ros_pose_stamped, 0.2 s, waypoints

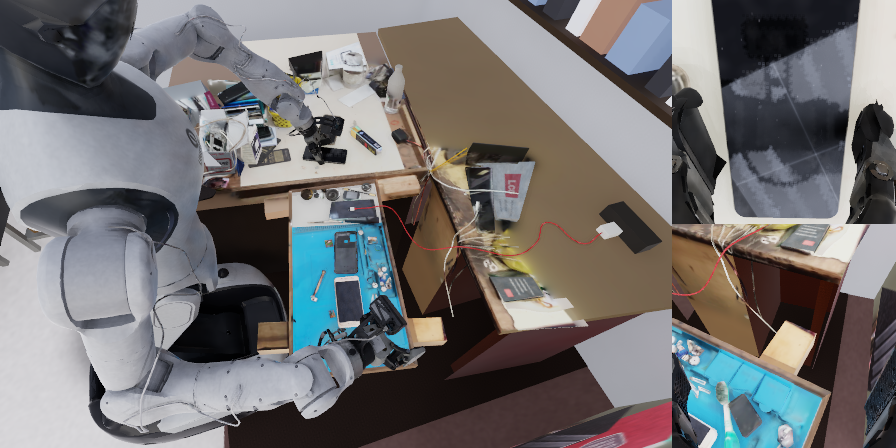R 456 -347 196, 92 26 -29, 27 -96 0, 120. L 472 397 8, 40 -15 -90, -40 -91 -2, 87. Camera 244 -528 927, 16 54 -83, 96 -28 0
right_pose: {position: {x: 0.4560, y: -0.3473, z: 0.1962}, orientation: {x: -0.795, y: -0.108, z: -0.591, w: 0.080}}
right_gripper: {position: 0.1202}
left_pose: {position: {x: 0.4722, y: 0.3974, z: 0.0082}, orientation: {x: 0.954, y: -0.204, z: 0.215, w: 0.035}}
left_gripper: {position: 0.0874}

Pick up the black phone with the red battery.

left_pose: {position: {x: 0.4717, y: 0.3963, z: 0.0039}, orientation: {x: 0.955, y: -0.205, z: 0.213, w: 0.035}}
